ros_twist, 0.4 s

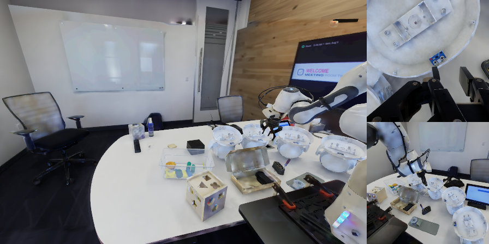R 574 -205 244, 37 -13 -92, -76 -61 -22, 32. Camera -150 634 655, 89 -29 -35, -29 -96 3

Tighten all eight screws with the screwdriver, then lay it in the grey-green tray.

twist: {linear: {x: -0.079, y: -0.012, z: 0.009}, angular: {x: 0.26, y: -0.05, z: -0.68}}
gripper: {position: 0.032}
